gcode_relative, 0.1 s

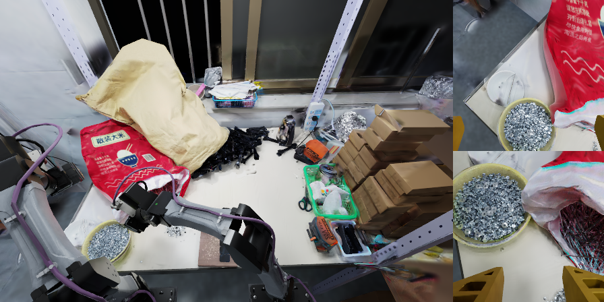R 221 266 175, 23 64 -74, 95 -31 3, 40. L 235 443 354, 46 41 -79, 67 -74 0, 93. Camera -91 -50 827, 69 -1 -72, -3 -100 -1

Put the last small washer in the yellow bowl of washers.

T1 G91 G1 X0.9 Y-2.9 Z1.3 A0.1 B0.1 C-0.3 S40.4
